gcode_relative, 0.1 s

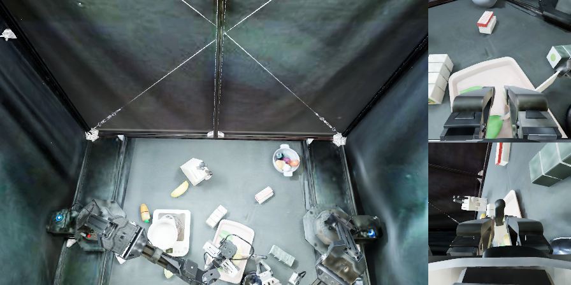R -123 -167 76, 91 29 -31, -22 -29 -93, 14. L -73 -74 60, 60 -55 -58, -67 -74 1, 11. Camera -228 13 1254, 45 -1 -89, 2 -100 1

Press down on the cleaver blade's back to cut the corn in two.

T1 G91 G1 X0.0 Y0.0 Z0.0 A0.0 B0.0 C0.0 S0.0
T2 G91 G1 X1.3 Y-1.4 Z3.3 A1.1 B3.5 C1.7 S22.4
